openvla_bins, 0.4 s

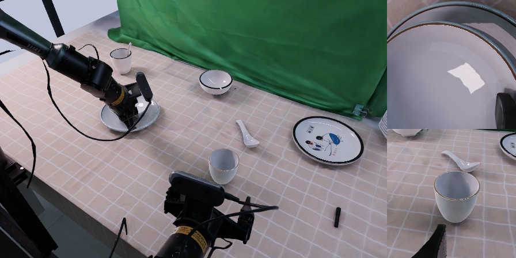R 46 122 540, 40 -32 86, 91 25 -33, 99. L -171 -36 853, 21 37 91, 37 83 -42, 5. Camera 604, 0 -73 -69

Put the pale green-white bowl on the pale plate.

128 128 128 128 128 128 255 128 127 128 129 130 127 78
